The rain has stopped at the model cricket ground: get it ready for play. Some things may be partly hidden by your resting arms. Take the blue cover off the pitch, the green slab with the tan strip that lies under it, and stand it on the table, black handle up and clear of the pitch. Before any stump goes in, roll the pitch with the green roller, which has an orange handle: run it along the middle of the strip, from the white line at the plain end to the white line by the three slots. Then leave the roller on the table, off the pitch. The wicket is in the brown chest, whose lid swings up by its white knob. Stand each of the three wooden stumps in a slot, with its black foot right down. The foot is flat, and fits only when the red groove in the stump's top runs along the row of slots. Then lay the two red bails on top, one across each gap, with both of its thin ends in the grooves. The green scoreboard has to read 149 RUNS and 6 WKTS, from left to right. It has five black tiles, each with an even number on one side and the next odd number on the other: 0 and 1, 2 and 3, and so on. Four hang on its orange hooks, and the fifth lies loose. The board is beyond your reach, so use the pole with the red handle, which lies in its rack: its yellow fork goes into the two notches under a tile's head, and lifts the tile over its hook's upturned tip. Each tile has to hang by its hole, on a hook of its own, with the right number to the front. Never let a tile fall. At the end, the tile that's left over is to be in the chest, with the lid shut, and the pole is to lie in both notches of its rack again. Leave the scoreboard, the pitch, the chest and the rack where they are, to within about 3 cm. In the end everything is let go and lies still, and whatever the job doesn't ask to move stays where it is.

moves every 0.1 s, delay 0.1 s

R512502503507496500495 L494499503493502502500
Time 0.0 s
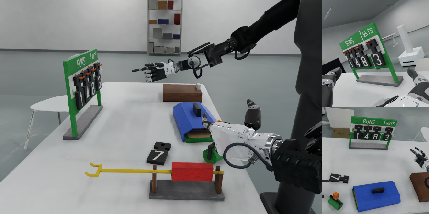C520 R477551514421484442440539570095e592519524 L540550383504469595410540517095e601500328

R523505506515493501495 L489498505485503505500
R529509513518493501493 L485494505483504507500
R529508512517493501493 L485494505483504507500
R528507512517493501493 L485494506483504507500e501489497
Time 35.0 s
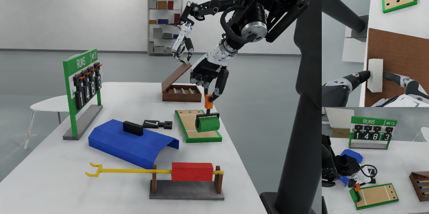C520 R531546530538580454409540494014e598478550 L535555421499600492481508598018e570450372

L497503520500511500490
L499502512500506500490
L499506505500502500490
L499509503500502500490
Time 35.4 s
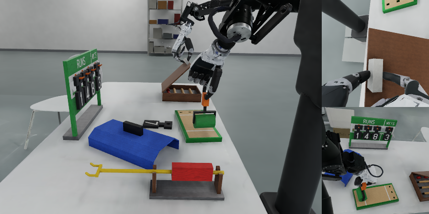C520 R531546530538580454409540494014e598478550 L534557425499600492488508599018e568452376

L499510504
L499508504e496509499
L499506503500501500490e496508498
L499506500
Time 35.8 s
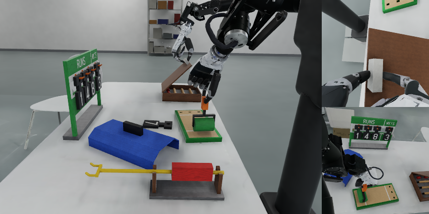C520 R531546530538580454409540494014e598478550 L534560426499600492490508599018e567455376

L499505501
L499505502
L499505502
L499504500
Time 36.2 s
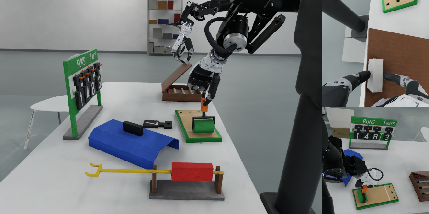C520 R531546530538580454409540494014e598478550 L534562427499600493491507599018e566457376

L499504497
L499504496
L499504496
L499504496
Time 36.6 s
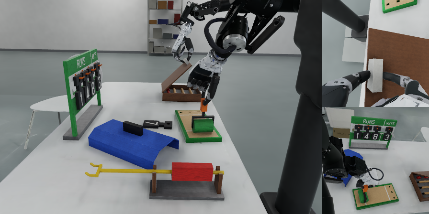C520 R531546530538580454409540494014e598478550 L534562428498600493491507599018e566457377

L500504496
L500504495
L500504495
L499504495
L499504495
L500504495
L500504495
L500504495
L499504495
L499503499
L499503502
L498503515
L497503527
L497503532499501500490
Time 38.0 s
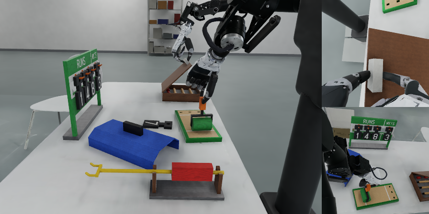C520 R531546530538580454409540494014e598478550 L533562435499600493490507599018e565458381

L497503533
L497503534
L498503534
L498503534e496516515
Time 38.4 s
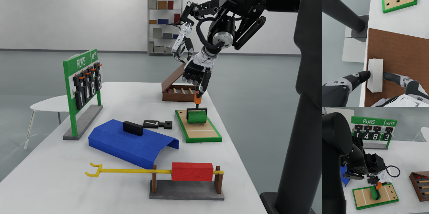C520 R531546530538580454409540494014e598478550 L531562449499600493490507599018e564462390

L498503534e496518513
L498504531
L499503528
L500503520
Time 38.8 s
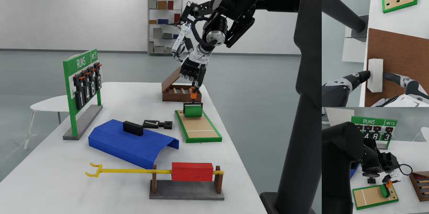C520 R531546530538580454409540494014e598478550 L529562463498600493491507599018e563468396

L500503515e498513504
L500503513e497515501
L500491506
L501478501
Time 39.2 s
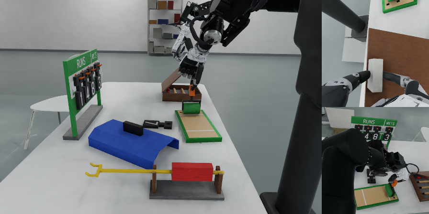C520 R531546530538580454409540494014e598478550 L530561467499600491491509599018e562470398

L499480502
L496491501
L499498500
L499498500
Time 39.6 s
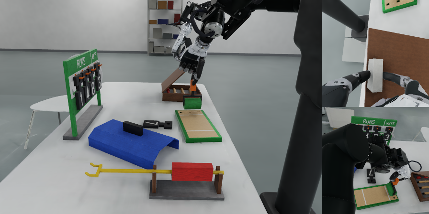C520 R531546530538580454409540494014e598478550 L530557467499600492491508599018e563468397

L499498500
L498498501
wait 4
L502500485
L504500470500499501490
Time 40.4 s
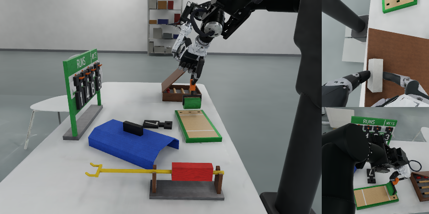C520 R531546530538580454409540494014e598478550 L530557466499600492492508599018e563466395

L501499464500497501490
L502497466
L502497464501498500490e500494465
L502498466501497500490e501496466
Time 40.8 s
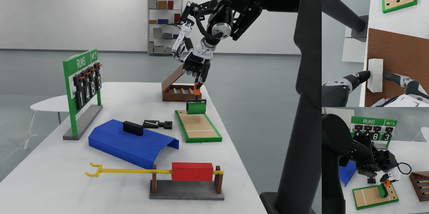C520 R531546530538580454409540494014e598478550 L532556452498600492490508599018e563463384

L502500464501496500490
L503500463
L503498465500498500490
L502497467501497500490
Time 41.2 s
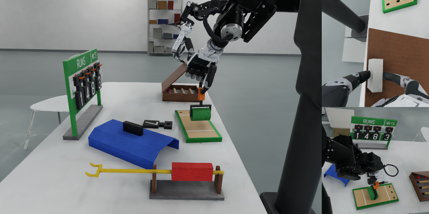C520 R531546530538580454409540494014e598478550 L534556437499600492486508599018e565460372

L503498466
L502498466501498501490
L503498466501497500490
L503498465501497500490
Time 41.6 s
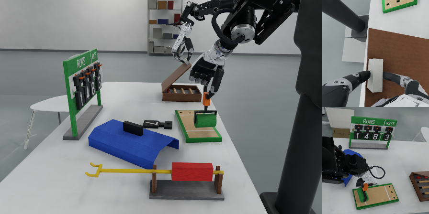C520 R531546530538580454409540494014e598478550 L536556423499600493483507598018e569458361

L503498467
L503498467501498500490
L503498465501497501490e519502469
L503498466501497501490e520503470
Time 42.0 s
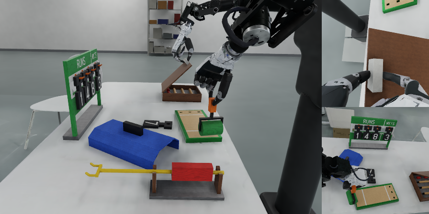C520 R531546530538580454409540494014e598478550 L537556409497600493482506598018e575458351

L505507467501497499490
L505514468
L503510480
L501515493
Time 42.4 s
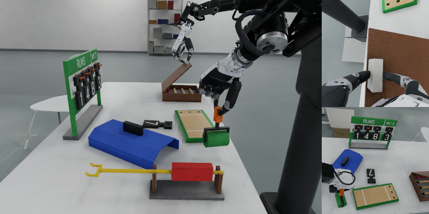C520 R531546530538580454409540494014e598478550 L539559397498600494479505598018e579460344

L501524499
L503521499
L504512500
L501505500500499500540
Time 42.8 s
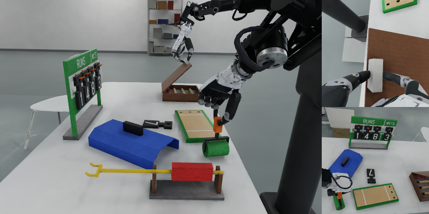C520 R531546530538580454409540494014e598478550 L539565397498600494479505598018e578463345

L501503500500499500540
L502502500500500500533
L503502500500501499515
L502501500500501499508
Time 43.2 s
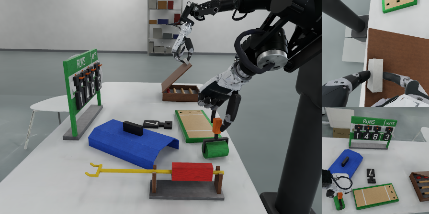C520 R531546530538580454409540494014e598478550 L539566397498600495478505598054e577463345

hold
hold
hold
L501488500
L501475500
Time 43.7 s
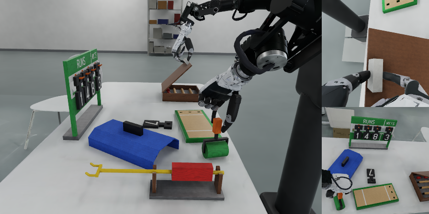C520 R531546530538580454409540494014e598478550 L540565397499600494479506598055e579462344

L497468500
L496467500
L497480500
L497492500e506500494
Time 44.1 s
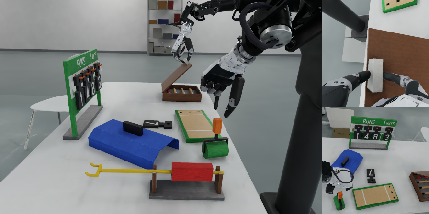C520 R531546530538580454409540494014e598478550 L539554397499600494479505598055e583458342

Le503503496
L502501498
L501501498
hold
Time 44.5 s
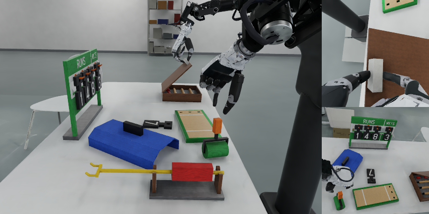C520 R531546530538580454409540494014e598478550 L539554397499600494479505598055e584458341

hold
hold
hold
R500500500500500500540
R500500500500500500540
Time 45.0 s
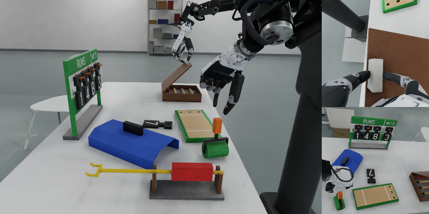C520 R531545530538580454408540494026e598478550 L539554397498600495479505598055e584458341

R500501500500500499540
R501502501500500499528
R501502500500500500514
R500501501500500500505
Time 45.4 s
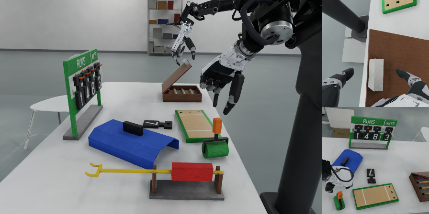C520 R531545530538580453408540493064e598478550 L539554397498600495479505598055e584458341

R501501501
hold
hold
R501501501501499507500 L498499499504494497500
